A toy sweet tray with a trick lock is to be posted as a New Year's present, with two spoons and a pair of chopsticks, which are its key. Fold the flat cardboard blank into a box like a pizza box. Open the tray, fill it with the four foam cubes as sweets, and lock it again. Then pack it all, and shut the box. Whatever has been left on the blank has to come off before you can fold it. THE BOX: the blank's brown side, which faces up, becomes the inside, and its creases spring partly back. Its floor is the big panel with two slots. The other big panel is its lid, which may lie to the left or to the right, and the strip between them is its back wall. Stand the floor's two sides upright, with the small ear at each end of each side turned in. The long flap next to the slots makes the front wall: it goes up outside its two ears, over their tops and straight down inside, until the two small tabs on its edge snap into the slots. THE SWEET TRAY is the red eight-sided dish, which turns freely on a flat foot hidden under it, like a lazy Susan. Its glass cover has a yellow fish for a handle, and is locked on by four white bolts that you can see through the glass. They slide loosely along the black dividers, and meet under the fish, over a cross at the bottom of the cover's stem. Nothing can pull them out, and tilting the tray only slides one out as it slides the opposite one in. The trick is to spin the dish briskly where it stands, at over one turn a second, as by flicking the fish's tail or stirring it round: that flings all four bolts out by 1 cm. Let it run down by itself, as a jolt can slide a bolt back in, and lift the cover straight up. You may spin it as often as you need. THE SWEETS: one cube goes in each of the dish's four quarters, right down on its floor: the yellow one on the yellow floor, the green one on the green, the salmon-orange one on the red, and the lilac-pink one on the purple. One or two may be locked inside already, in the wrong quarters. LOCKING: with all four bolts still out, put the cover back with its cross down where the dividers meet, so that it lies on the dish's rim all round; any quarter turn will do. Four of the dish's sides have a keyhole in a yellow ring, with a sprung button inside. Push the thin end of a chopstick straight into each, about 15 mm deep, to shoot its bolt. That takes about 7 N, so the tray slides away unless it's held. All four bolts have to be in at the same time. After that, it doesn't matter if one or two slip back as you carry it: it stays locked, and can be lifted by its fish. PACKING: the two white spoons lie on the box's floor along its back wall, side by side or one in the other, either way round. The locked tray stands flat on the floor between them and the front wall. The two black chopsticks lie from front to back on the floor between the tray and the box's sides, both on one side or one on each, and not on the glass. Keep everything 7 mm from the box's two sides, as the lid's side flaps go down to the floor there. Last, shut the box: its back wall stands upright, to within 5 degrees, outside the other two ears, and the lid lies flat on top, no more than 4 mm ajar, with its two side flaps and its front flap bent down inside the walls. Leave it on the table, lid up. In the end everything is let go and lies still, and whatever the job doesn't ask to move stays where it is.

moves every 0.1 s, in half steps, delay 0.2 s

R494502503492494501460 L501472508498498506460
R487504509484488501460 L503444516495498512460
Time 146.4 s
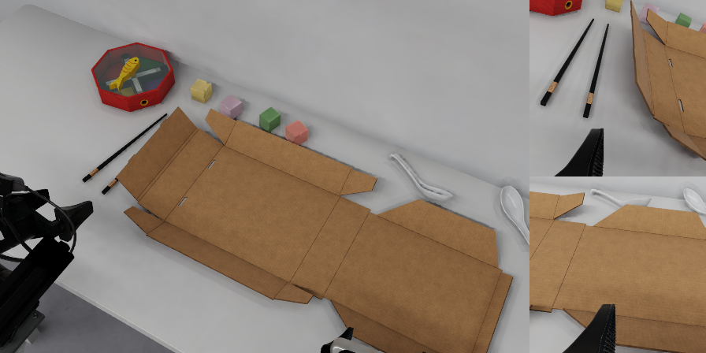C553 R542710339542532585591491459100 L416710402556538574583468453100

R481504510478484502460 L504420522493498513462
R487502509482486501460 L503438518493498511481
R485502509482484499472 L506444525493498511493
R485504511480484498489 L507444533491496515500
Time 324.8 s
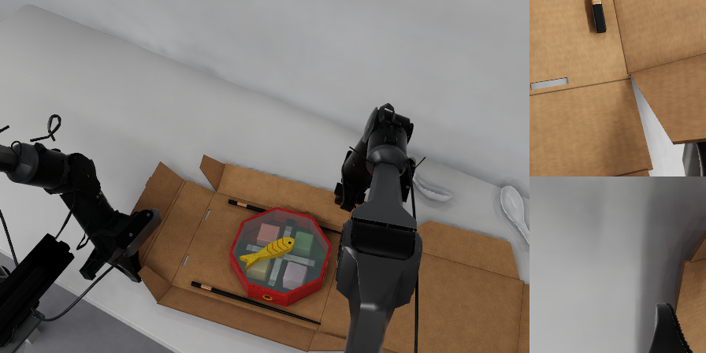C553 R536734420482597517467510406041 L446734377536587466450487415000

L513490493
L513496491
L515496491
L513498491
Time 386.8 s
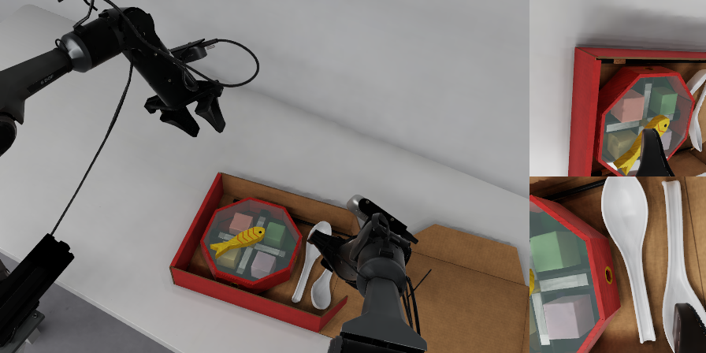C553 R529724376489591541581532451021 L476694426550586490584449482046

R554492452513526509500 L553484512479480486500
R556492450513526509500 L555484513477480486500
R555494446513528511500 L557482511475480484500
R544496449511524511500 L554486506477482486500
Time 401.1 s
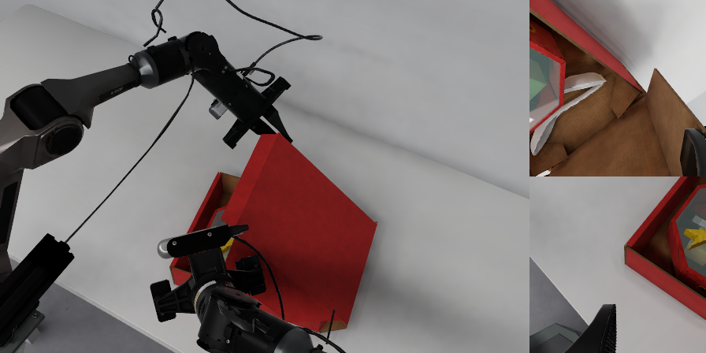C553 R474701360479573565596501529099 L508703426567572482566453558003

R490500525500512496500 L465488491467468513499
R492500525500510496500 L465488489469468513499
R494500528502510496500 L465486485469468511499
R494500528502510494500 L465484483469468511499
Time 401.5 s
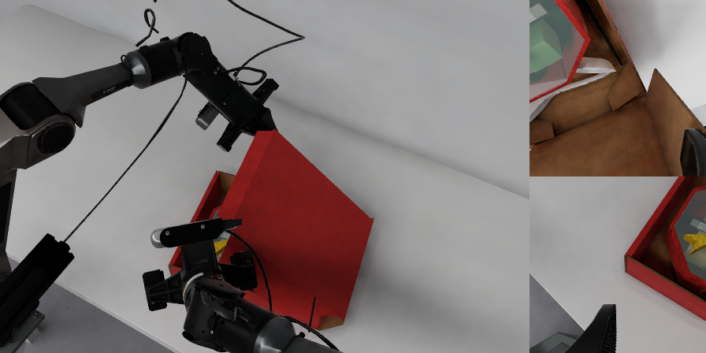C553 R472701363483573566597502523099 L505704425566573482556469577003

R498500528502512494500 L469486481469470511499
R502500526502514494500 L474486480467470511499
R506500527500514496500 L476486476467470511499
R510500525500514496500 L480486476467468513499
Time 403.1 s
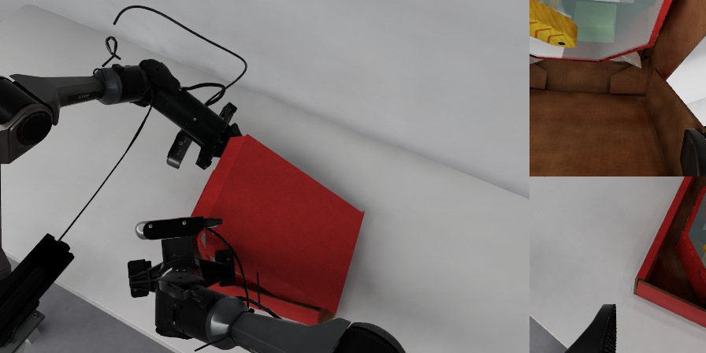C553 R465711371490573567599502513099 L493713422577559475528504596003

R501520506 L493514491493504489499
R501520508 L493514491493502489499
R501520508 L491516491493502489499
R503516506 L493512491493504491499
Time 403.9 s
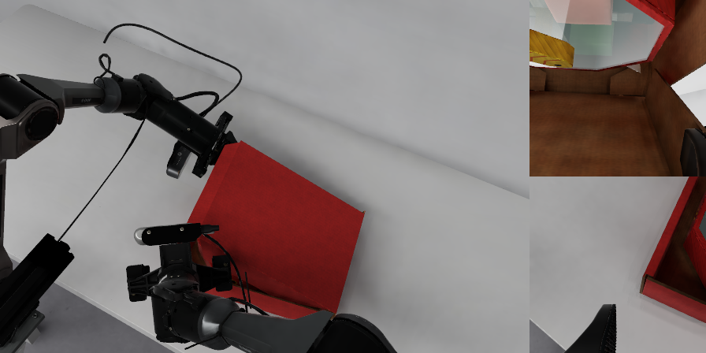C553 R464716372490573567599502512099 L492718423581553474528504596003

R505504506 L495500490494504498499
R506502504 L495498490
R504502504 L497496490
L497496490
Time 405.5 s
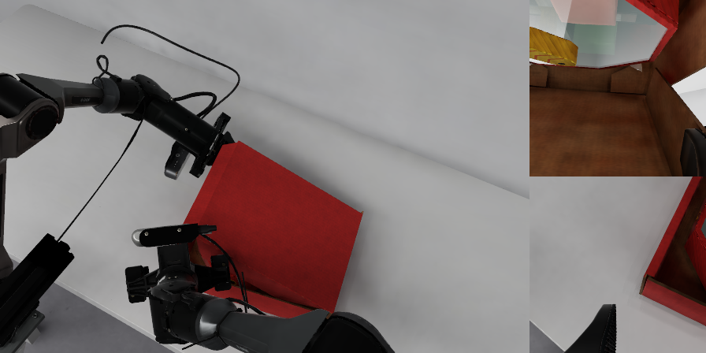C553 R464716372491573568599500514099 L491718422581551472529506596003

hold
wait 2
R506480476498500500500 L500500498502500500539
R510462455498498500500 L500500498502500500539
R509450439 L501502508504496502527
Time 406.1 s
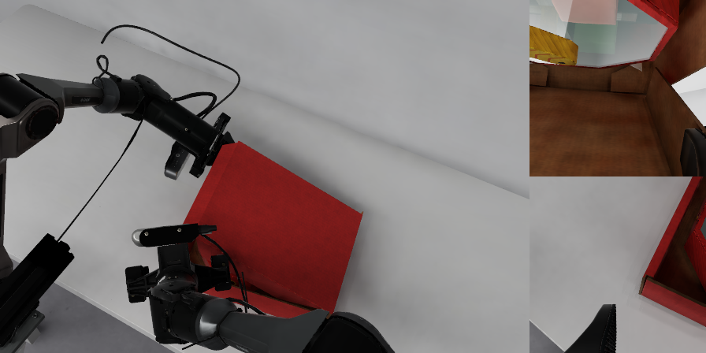C553 R464716372491573568599500513099 L491717421581550470531507595014

R525464438494484500500 L475492534508490503507
R545482445490474499500 L450476546508488503500
R560494451488468499500 L432466549506490502500
R535498467492476501500 L449474538504492502500
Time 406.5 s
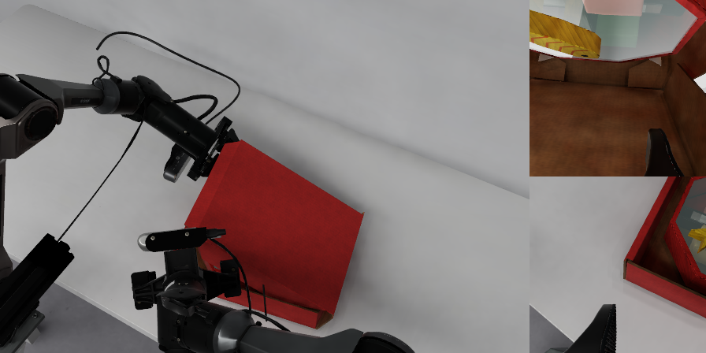C553 R472709364492574566599497515099 L489715420581550469532506594040

R531496470494472505500 L447476530504494504500
R539494471494470505500 L441474531506496504500
R553492466494466505500 L431468532508498505500
R555492466494464503500 L442476527514502505500
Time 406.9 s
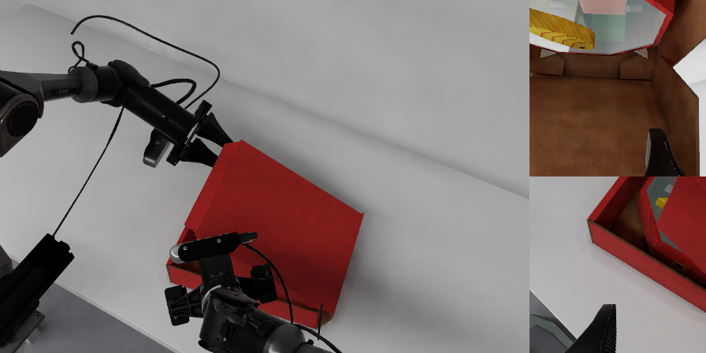C553 R483710360487579560596496526099 L480710424581551470532504595040

R555490470494462505500 L456486520520506506500
R554488474496462504500 L469492515526510506500
R559492487496460502500 L475496514530514506500
R560498497496458500500 L477498512534516507500
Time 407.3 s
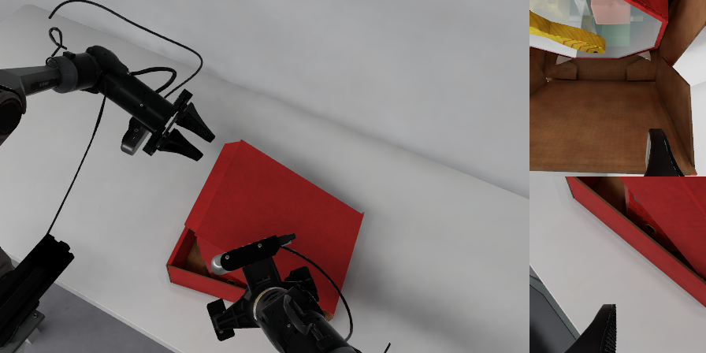C553 R497710354479583552591498541099 L472707425578555469538499593040

R548496506498462500500 L481498512530512506500
R546496526502464498500 L481498510530514506500
R551502542500464496500 L483500511530516506500
R549502544500468494500 L485500511528514506500
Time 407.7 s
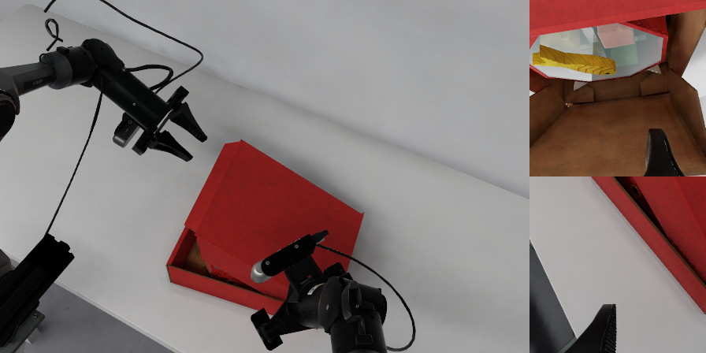C553 R507711353473586543583499556099 L469707424573561470546488588040

R550504548501468492500 L487500507528516506500
R554506551501468492500 L488500505530518506500
R548506548500470494500 L487498507528518506500
R552506550501468492500 L487498509530518506500
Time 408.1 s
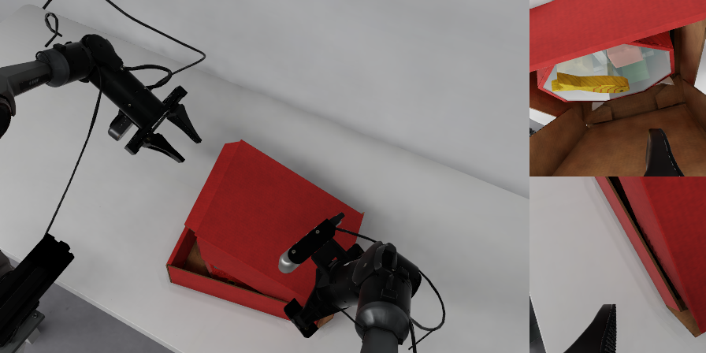C553 R517713358470589534573498569099 L466707424567568470556480580040

R558508553499468490500 L487498507530520506500
R554508549501470490500 L489498507528518504500
R556514547499468490500 L487498507528518506500
R558516549497466488500 L487500507528518506500
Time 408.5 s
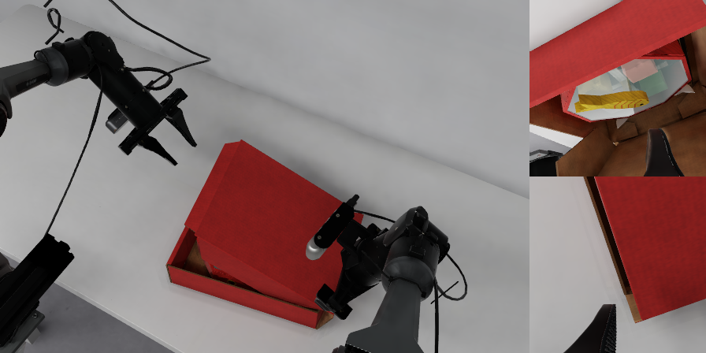C553 R529716366469591525559498581099 L463707422559575471568472568040

R554516547499470488500 L489500507526518506500
R537538537499476492500 L489500507526518506500
R524558530498480496500 L489500507528520506500
R516568529498484496500 L489498507528518506500
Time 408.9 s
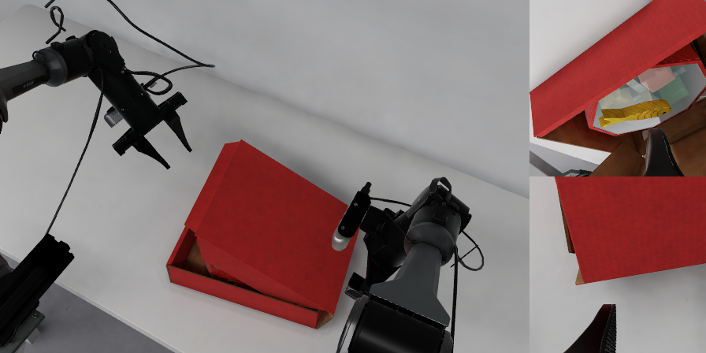C553 R538720372470594517545498589099 L461708420553581473577468555040

R505566531504490496500 L487498507530522506500
R496562530506494495500 L486500505533526509500
R473540532508496497500 L484504503537528509500
R453522534506498499500 L484504501540528507500
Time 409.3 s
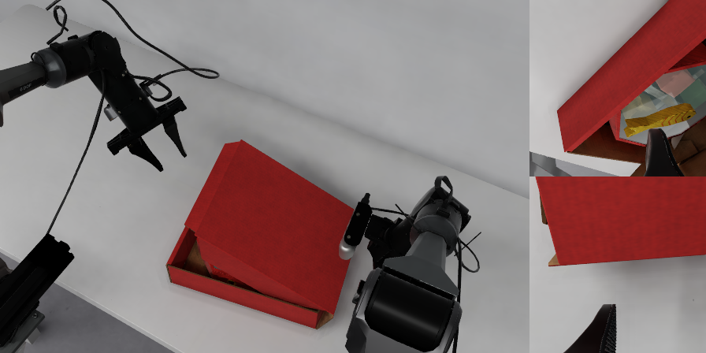C553 R540732373469595511540502592099 L458707418545586476586466539040

R449506532506500500500 L484506503542528507500
R457500529506502500500 L486504505542528505500
R466500525506504500500 L488504503542528505500
R468500523506502500500 L488504503542528505500
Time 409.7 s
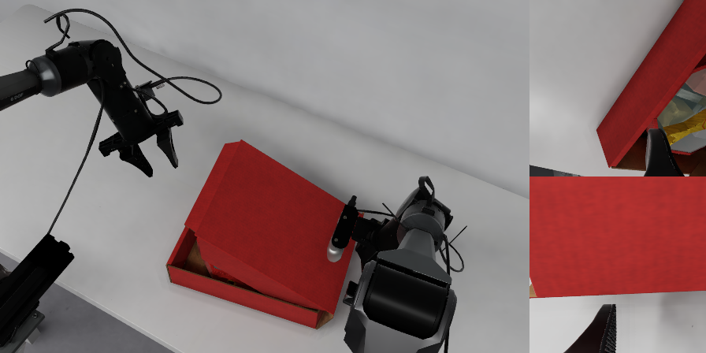C553 R536734375470595511537502593099 L455708415536592483593467518040

R468500523506502500500 L490502501542528505500
R466500523506502500500 L490502503542528503500
R472500522506504500500 L492500503540526503500
R478500518506504500500 L496500506536522501500
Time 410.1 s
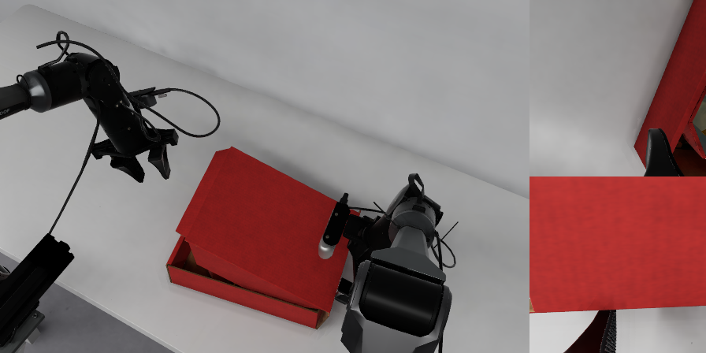C553 R533734376470595511537501593099 L451709412529596495596471495040

R483500517506502500500 L497498508532520501500
R485500515506502500500 L499498508530518500500
R485500517506502500500 L501496508528518500500
R485500517506502500500 L501496506528518498500
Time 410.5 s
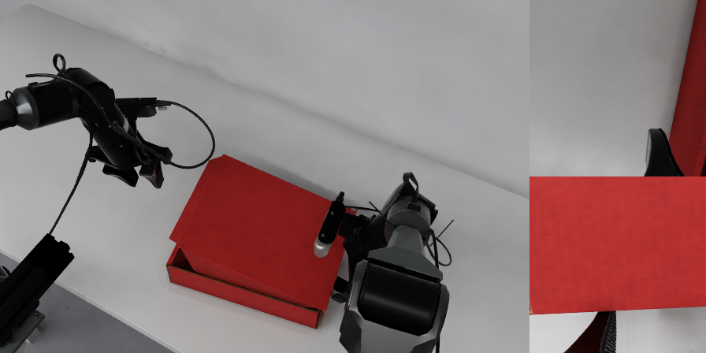C553 R532734377470595511538501593099 L448710409525597506595477477040

R485500513 L505496508522512496500
R491498509 L509494513516506495500
R496498506 L513494517511500493500
R496498504 L513494515507498493500
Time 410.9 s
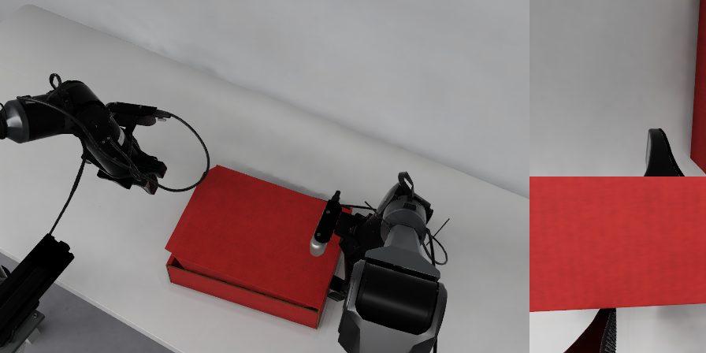C553 R530735378470595512538500593099 L447710408523596513592483465040

R496498504 L513492515507498493500
R498498502 L513492515507498493500
L511494513505498492500
L507496509504498494500
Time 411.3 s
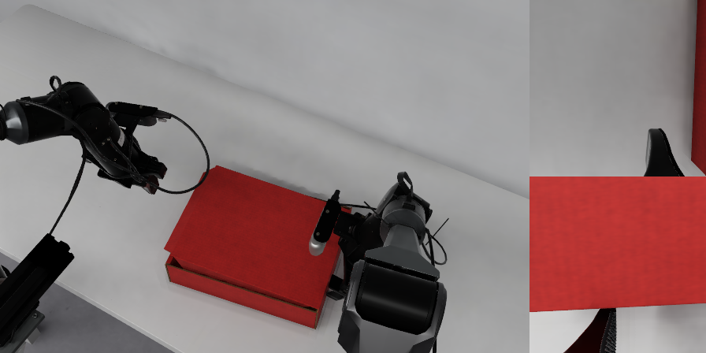C553 R530735378470595513538500592099 L447710409524596515592483464040

L504498504
hold
hold
hold
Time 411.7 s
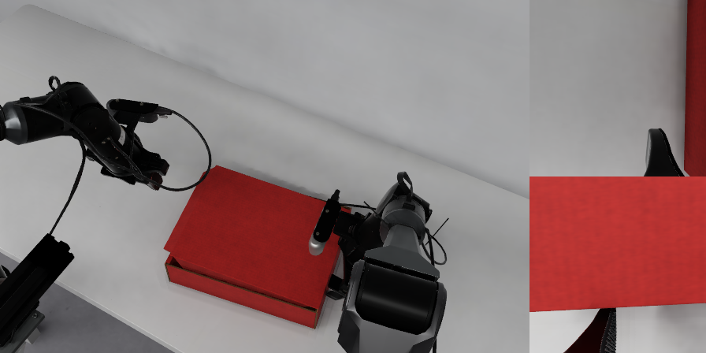C553 R530735379470595513538500592099 L449709410526595517591481464040

L492530501491500509540
L486560503483500517540
L486564501481500516540
L484576499476502518525
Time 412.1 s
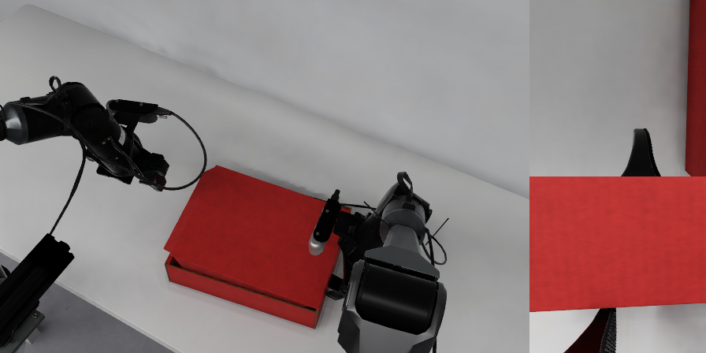C553 R530735379470595513538500592099 L447712410523596515592483465075

L486582497474502518512
L490564497481502514500
L496556496483502513500
L502554496483502511500
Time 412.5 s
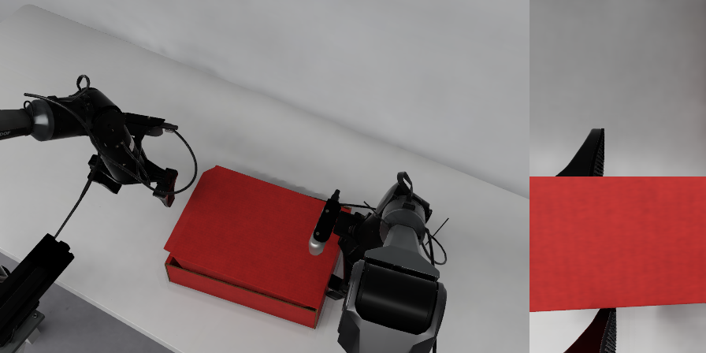C553 R530735379470595513538500592099 L445723410514599504593489466099

L513542493487500507500
L525522492492500501500
L531502493
L531494489
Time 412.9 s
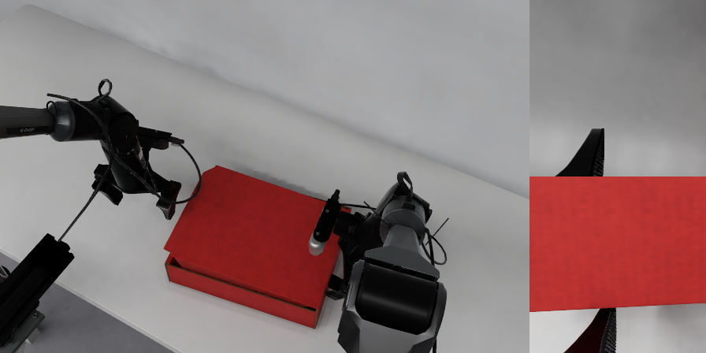C553 R530735379470595513538500592099 L445730410509600499594491466099

L529492486
L527494484498498502500
L527494484
L534494483500502500500
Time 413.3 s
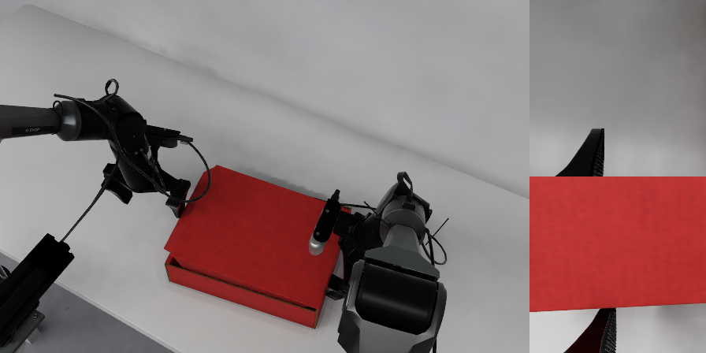C553 R530735379470595513538500592099 L449728409510599499594490467099

L538494481
L540494481500502496500
L531498485
L521500488
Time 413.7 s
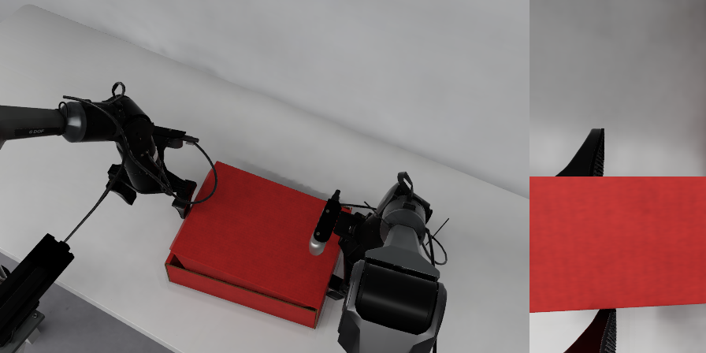C553 R530735378470595513539500592099 L453726408510599501594491467099

L500502496
L486502503
L475504506
L480502504
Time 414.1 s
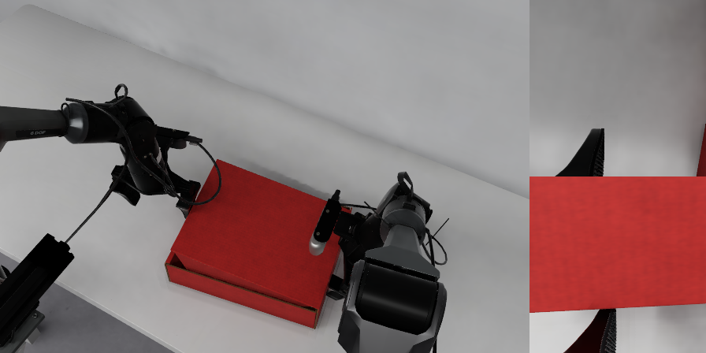C553 R530735378470595513539500592099 L453726408510599501594491467099

L482498503
L484496503
L484496503
L484496503498502498500
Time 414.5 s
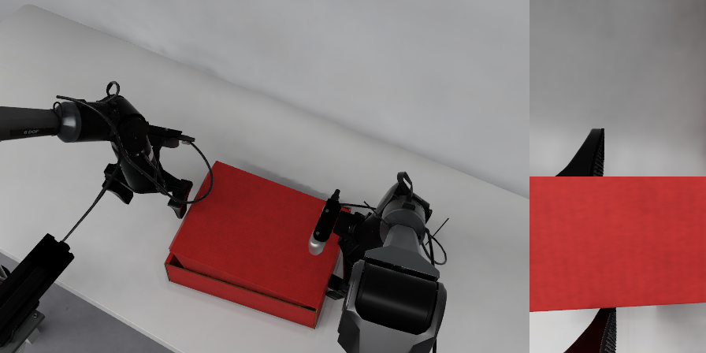C553 R530734379470595513539500592099 L450726409510599501594491467099

L484496501
L484496501498502496500
L486496501
L492498499
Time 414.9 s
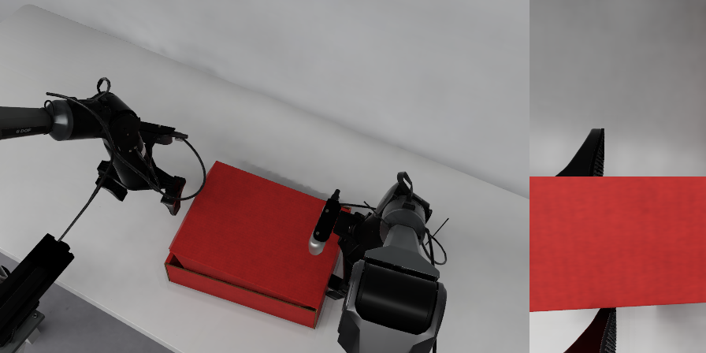C553 R530734379470595513539500592099 L447725410511599502594490466099

hold
hold
hold
hold
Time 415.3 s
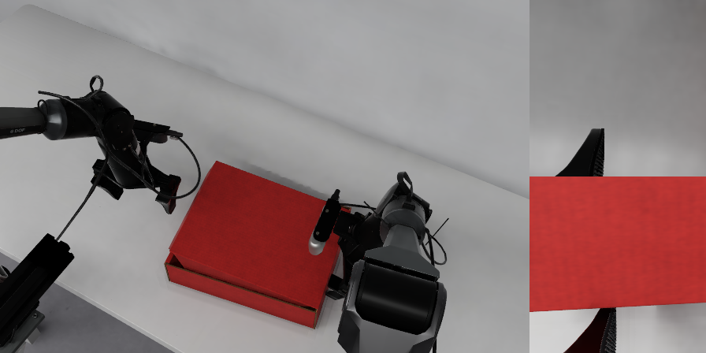C553 R530734379470595513539500592099 L445725410512599502593489466099

hold
hold
hold
hold
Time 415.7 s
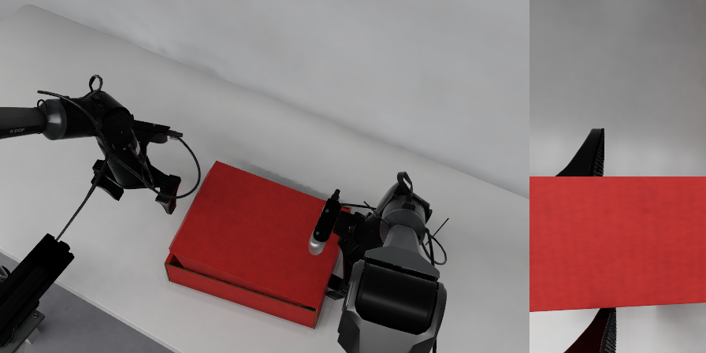C553 R530734379470595513539500592099 L445725410513599501593488466099

R500502496 L508472497509498491500
R503500492 L519444492516498481500
R503502490 L519448494516498481500
R501502490 L541464485511500487500
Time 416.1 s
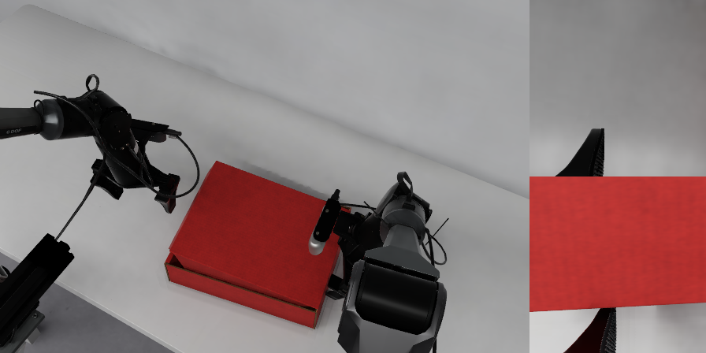C553 R530734379470595513539500592099 L446721410517598504593485466099

R501504490 L560480477506500495500
R501504492 L579488472
R503506492 L586498475
R503506492 L570506480
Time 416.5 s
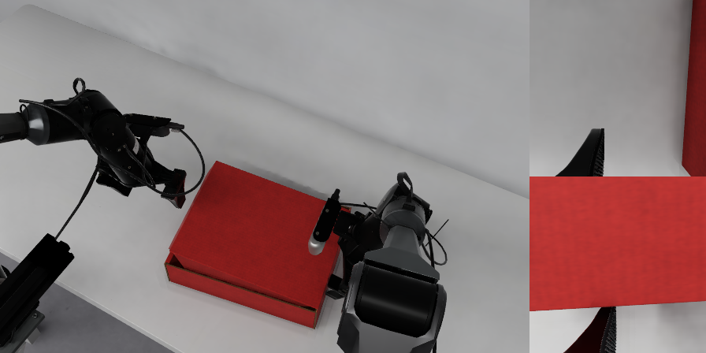C553 R530734379470595514539499592099 L455716406524597509592481465099

R503504492 L570518480496498504500
R502504494 L572524478492500505500
R502502498 L564526481492500505500
L541542485487500509500
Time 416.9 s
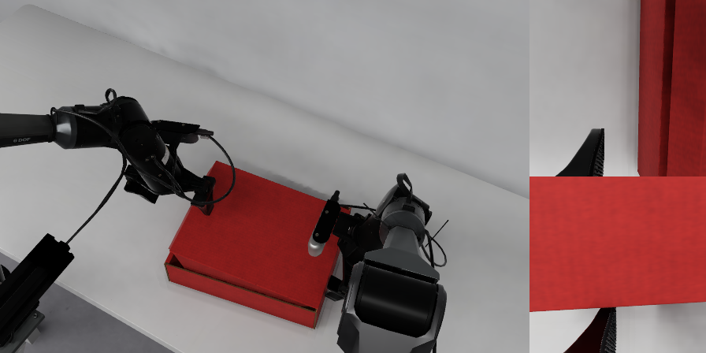C553 R529734378470595513539500592099 L467717402523597508592481465099

L523554488481500512500
L513546491485500513500
L517528489491502509500
L523512490496502506500
